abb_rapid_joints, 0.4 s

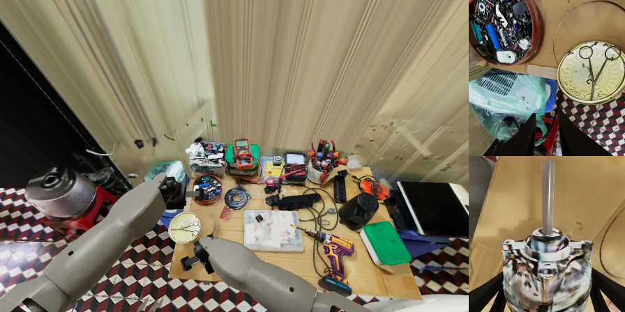R joints -15 -4 64 74 67 -34 68, 361 167 44, 12 5 -99, 90 42 13, 77. L joints 15 44 -38 -92 -39 30 62, 541 290 161, 25 0 -97, -97 -3 -25, 23. Torso joints -275. Base. Camera 159 63 936, 62 1 -79, 0 -100 -2
T_ROB_R: MoveAbsJ [-14.6,-4.3,64.1,74.3,67.2,-34.4,67.6], vmax, fine, tool0;
T_ROB_R: g_MoveTo 77.2;
T_ROB_L: MoveAbsJ [15.0,44.5,-38.4,-92.2,-39.1,29.5,62.3], vmax, fine, tool0;
T_ROB_L: g_MoveTo 22.9;
Set_torso [-275.0];
Set_base [0.0,0.0,0.0];

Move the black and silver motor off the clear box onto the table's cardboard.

T_ROB_R: MoveAbsJ [-14.6,-4.3,64.1,74.3,67.1,-34.4,67.4], vmax, fine, tool0;
T_ROB_R: g_MoveTo 90.0;
T_ROB_L: g_MoveTo 24.1;
Set_base [-0.1,-0.1,0.0];
